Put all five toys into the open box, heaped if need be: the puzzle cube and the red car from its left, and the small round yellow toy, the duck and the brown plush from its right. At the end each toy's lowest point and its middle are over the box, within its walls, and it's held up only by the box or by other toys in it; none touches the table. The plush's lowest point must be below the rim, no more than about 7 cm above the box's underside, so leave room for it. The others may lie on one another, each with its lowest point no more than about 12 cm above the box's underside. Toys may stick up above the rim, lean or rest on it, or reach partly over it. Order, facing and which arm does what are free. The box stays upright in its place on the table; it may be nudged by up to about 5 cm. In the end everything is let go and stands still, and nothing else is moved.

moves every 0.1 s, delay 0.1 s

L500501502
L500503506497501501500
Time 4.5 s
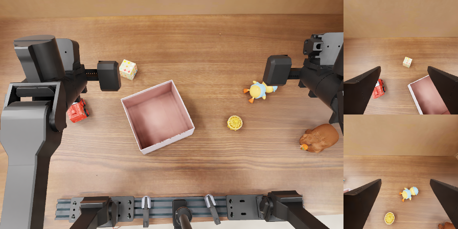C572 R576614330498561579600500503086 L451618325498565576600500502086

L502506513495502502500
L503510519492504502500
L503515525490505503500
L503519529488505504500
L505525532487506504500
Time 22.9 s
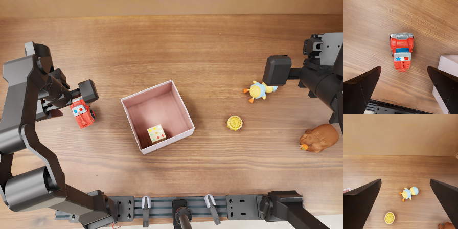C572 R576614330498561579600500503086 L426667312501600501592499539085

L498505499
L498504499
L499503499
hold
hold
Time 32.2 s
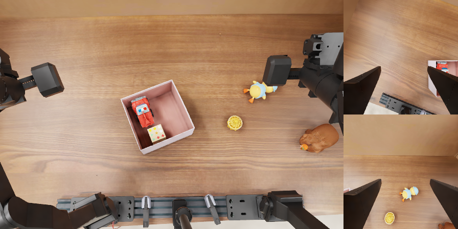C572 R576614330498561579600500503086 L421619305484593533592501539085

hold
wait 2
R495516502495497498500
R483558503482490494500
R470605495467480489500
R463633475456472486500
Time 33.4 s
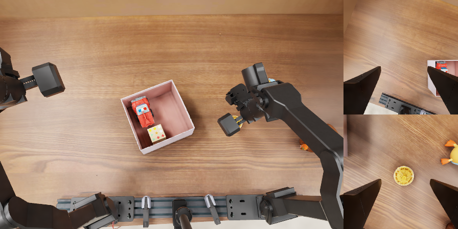C572 R559678310494599510584500554086 L421619305485593533592501539085

hold
hold
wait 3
R500506501
R501512500500501500500
R501516500
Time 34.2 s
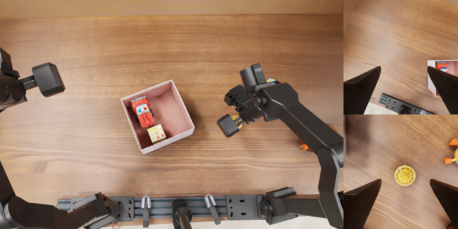C572 R559679310494599509584500555086 L421619305485593533592501539085

R501513500
R501513500
R500514500
R500516500500500500479
R499515500500500500479
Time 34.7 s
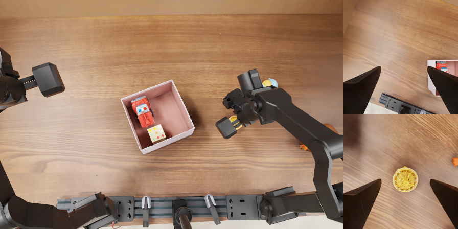C572 R560686310494599509584500554080 L421619305485593533592501539085

R500510500500500500460
R501504499500500500477
R500502500500500500480
R500501500500501500487
R500500499500500500487
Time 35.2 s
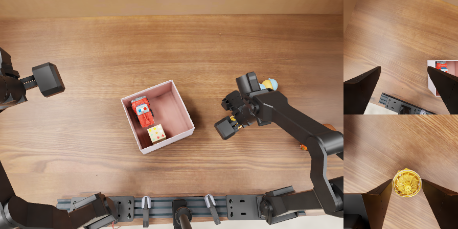C572 R559690310494599509584500554046 L421619305485593533592501539085

R501500499500500500487
R501489499
R501480499
R495463498500498500490
R490454497500497500490
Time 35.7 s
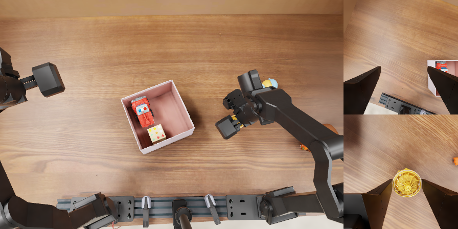C572 R559684310494599509584500554046 L421619305485593533592501539085

R481450497
R477453495
R484472497
R495490499
hold
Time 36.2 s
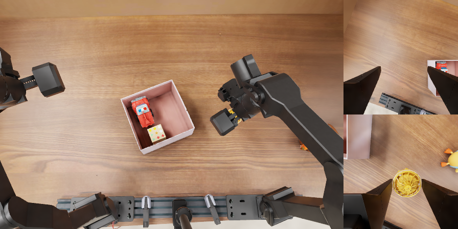C572 R552665308494599509583500556046 L421619305485593533592501539085

hold
hold
R496499501
R484496505500499501490
R467494508499497501490
R450492508499497501490
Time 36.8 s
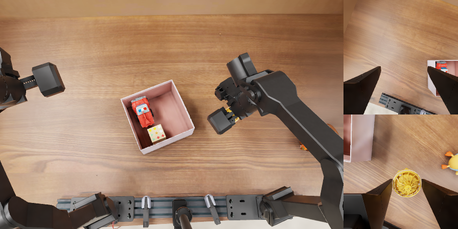C572 R548664310494599509582500557046 L421619305485593533592501539085

R436492505500496500490
R427493499500495500490
R422496492499495500490
R421498483499495501490
R427500476500496501490
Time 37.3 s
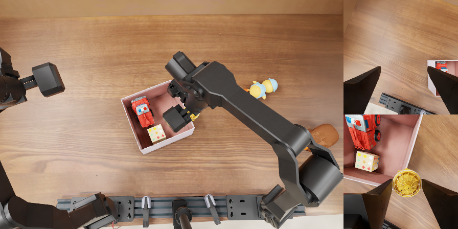C572 R514662309493599507577501564046 L421619305485593533592501539085

R438501473500496500490
R453501476500497500490
R472501484
R489501494
hold
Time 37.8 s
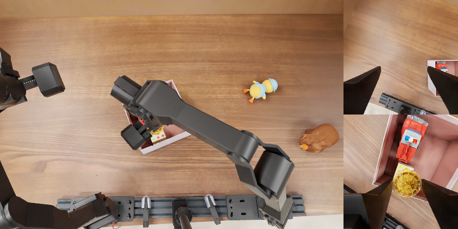C572 R490663299492599506574502567046 L421619305485593533592501539085

hold
hold
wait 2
R501505498500498500490
R502511496
R502513495500497500490
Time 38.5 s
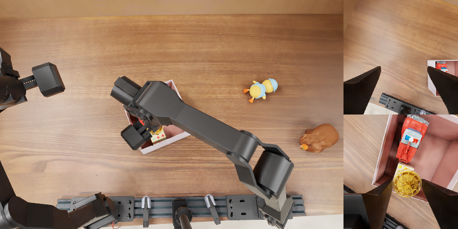C572 R490664298492600506573502568046 L421619305485593533592501539085

R501513497
R500513500
R500515500
R500515500
R500516499
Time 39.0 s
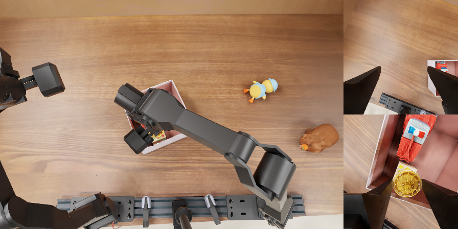C572 R490671298492599506572501570046 L421619305485593533592501539085

R499515500
R500510499500500500515
R500505500500501500515
R500501500500500500512
R500501500
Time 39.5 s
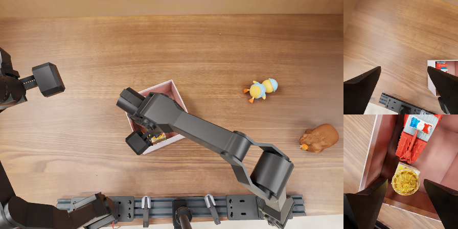C572 R490675298492599506572501569062 L421619305485593533592501539085

R500490500
R500479499
R513467506500506500514
R526461511500512500514
R520474509500509500506
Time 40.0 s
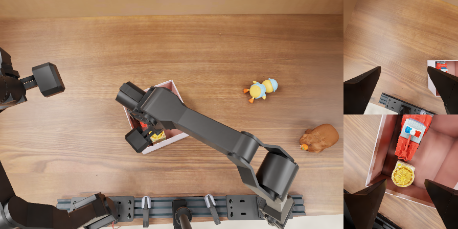C572 R493666299492599506575502566072 L421619305485593533592501539085

R507491502500503500500
hold
hold
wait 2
R503501503499502500500
R511502516499509500500
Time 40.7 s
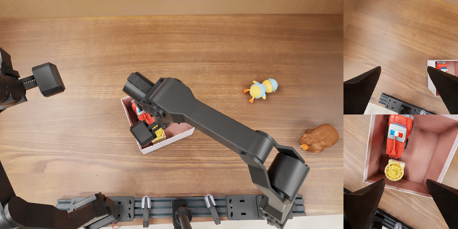C572 R497662301493599507579501562073 L421619305485593533592501539085

R523505530498519500500
R536507544498528500500
R548510552498535501500
R562511556498540501500
R574512556497545501500
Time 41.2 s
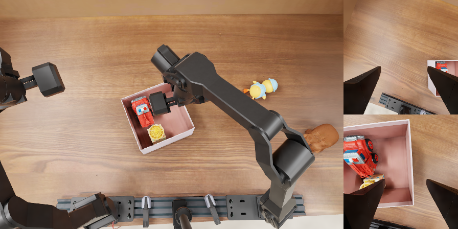C572 R514665319495600507597503524073 L421619305485593533592501539085

R584514551497548501500
R590513545497549501500
R594514535497548502500
R593512526498546502500
R588512515498544502500
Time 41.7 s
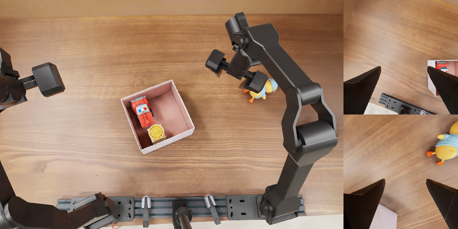C572 R557671342499600504583504444073 L421619305485593533592501539085

R579511507498539501500
R565509501499532501500
R549507499499523501500
R529504499499514500500
R511502499500505500500
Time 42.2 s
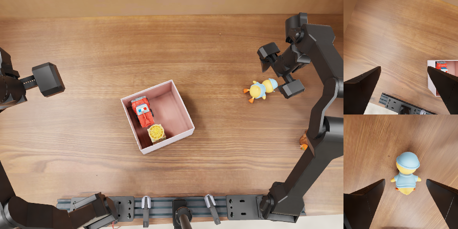C572 R591676344499600502540503408073 L421619305485593533592501539085

hold
hold
hold
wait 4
R497505500500498500500
R495511499499496500500
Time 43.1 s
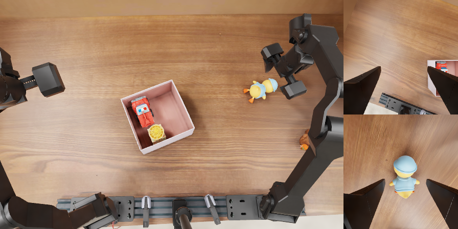C572 R592677344499600503538503407073 L421619305485593533592501539085

R495510499500496500500
R498512499
R500513500
R500514501
R500510500
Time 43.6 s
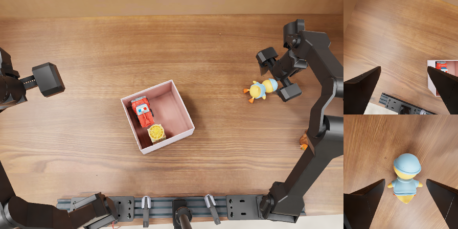C572 R590682343499600503541503409073 L421619305485593533592501539085

R501511499499500500485
R501513500500500500485
R500516501500500500495
R500511500499500500506
R500505500500500500460
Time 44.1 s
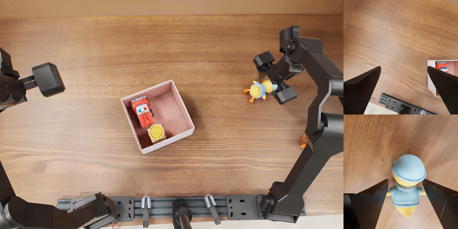C572 R590688343499600502541502409059 L421619305485593533592501539085

R500502500500500500460
R500501500500500500473
R501501500500500500487
R501501499499500500488
R500500499499500500488
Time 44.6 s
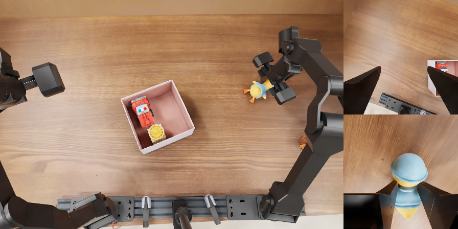C572 R590689344499600503542503409028 L421619305485593533592501539085

R500489499
R500480499
R496464499501494500490
R492455497501489500490
R483453494500487500490
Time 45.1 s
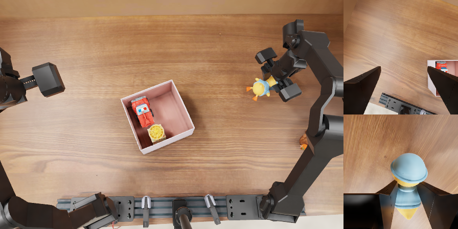C572 R589679343499600502546502411028 L421619305485593533592501539085

R477454492500487500490
R484474495500492500490
R496491498500498500490
R501501500500500500490
hold
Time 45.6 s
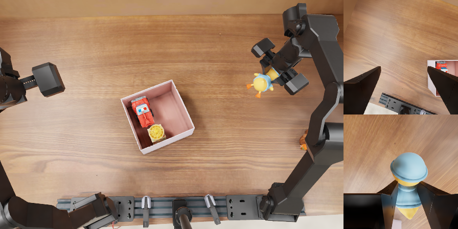C572 R583665341499600502558503419026 L421619305485593533592501539085

hold
hold
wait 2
R494499501500498500490
R479499502500490499490
R455498505500480499490
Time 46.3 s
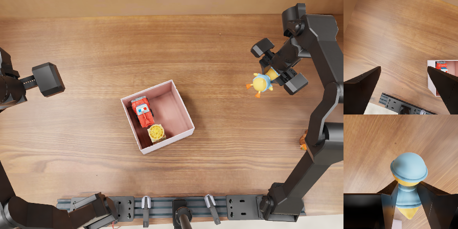C572 R581665341498600502560503420026 L421619305485593533592501539085

R434498503500471500490
R419497498500464500490
R407497490500459500490
R401497480500456499490
R402497470501456499490
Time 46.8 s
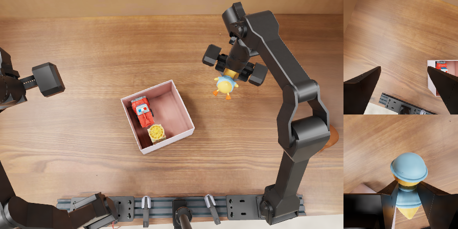C572 R544664340498600501594502465026 L421619305485593533592501539085

R408497461501457499490
R420498457500461500490
R434498458500467500490
R452499466500475500490
R471499478500485500490
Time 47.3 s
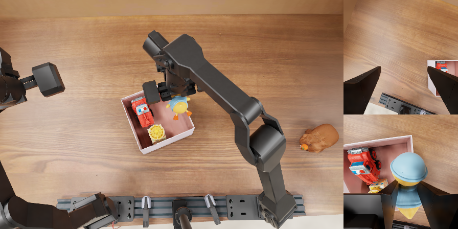C572 R504663321498600501595502532026 L421619305485593533592501539085

R490500491500494500490
R498500499
hold
hold
hold
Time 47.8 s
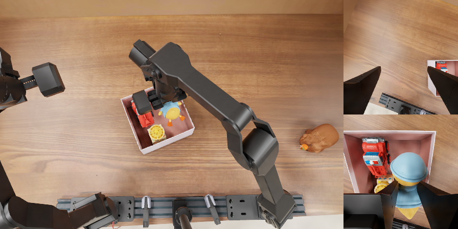C572 R499663317498600500592502540026 L421619305485593533592501539085

hold
R498506499500496499490
R495511499501493499490
R496509499501494499490
R498509500
R500512501
R500515501
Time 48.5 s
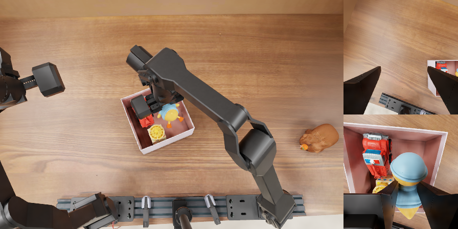C572 R497667316498600501589501547026 L421619305485593533592501539085

R500511501
R500511500
R501512500
R501514500
R500511501
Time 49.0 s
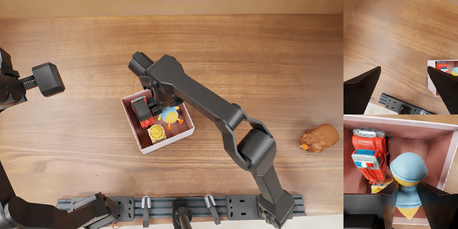C572 R498674316499600501589501546026 L421619305485593533592501539085

R500510501
R499512500
R500515501
R501512500
R501511500
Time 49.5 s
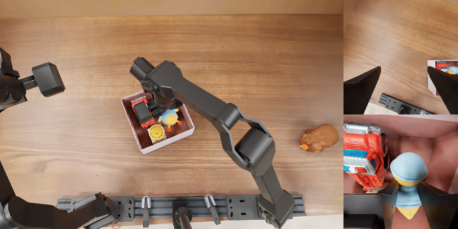C572 R497680317498600501589501546026 L421619305485593533592501539085

R500513500
R499515501
R500512500
R500505500500500500523
R501502500500500500523
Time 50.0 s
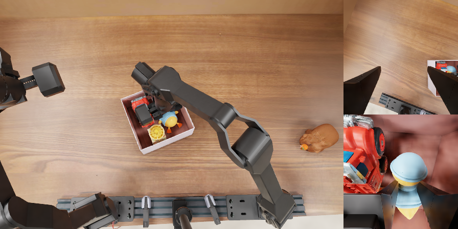C572 R497686317498600501589501546029 L421619305485593533592501539085

R500501500500500500516
hold
R500489500
R500478500
R501468500
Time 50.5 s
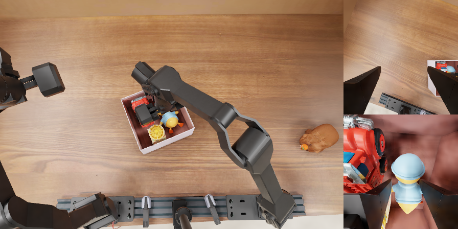C572 R497684317499600501589501546049 L421619305485593533592501539085

R502464499
R500462499500500500538
R500463499500500500538
R501478500500500500524
R501493500
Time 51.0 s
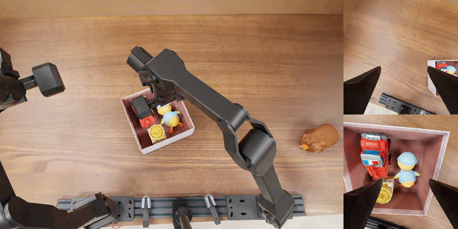C572 R497667317498600501589501546085 L421619305485593533592501539085

hold
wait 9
R502500502500501500500
R511500509500504500500
R524499517500508500500
R537498524500512501500
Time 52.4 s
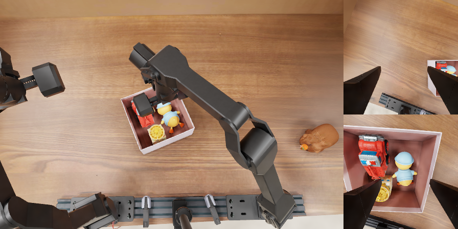C572 R500666319499600500590501544086 L421619305485593533592501539085

R549497528500515500500
R560498530500518500500
R572498530500521500500
R581499525500523500500
R588499519500524500500
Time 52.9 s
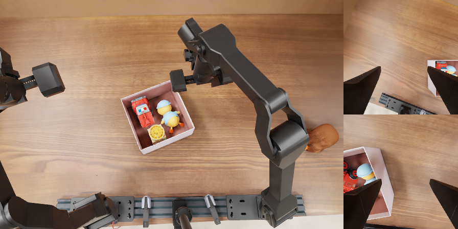C572 R529665333499600501599501515086 L421619305485593533592501539085

R593499511500526500500
R596500502500527500500
R596502491500528500500
R594502482500529500500
R589503472500528500500
